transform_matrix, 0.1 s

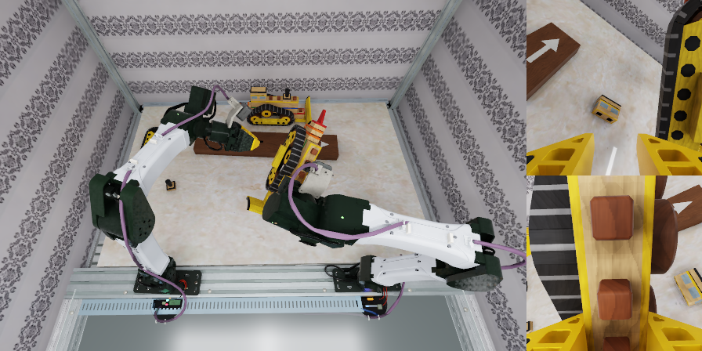R 200 -76 271, 85 8 -52, -17 -89 -41, 31. L 352 32 252, 2 -90 -43, -81 -27 52, 27. Camera -102 2 848, 49 1 -87, -1 -100 -1
right matrix: 0.495 -0.169 0.852 0.200 -0.440 -0.895 0.077 -0.076 0.749 -0.413 -0.517 0.271; gripper: 0.031
left matrix: 0.584 -0.811 0.021 0.352 -0.336 -0.265 -0.904 0.032 0.739 0.521 -0.428 0.252; gripper: 0.027

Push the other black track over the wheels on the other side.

right matrix: 0.488 -0.186 0.853 0.199 -0.410 -0.912 0.036 -0.086 0.771 -0.367 -0.521 0.268; gripper: 0.000
left matrix: 0.605 -0.780 0.162 0.386 -0.305 -0.414 -0.858 0.076 0.736 0.469 -0.488 0.227
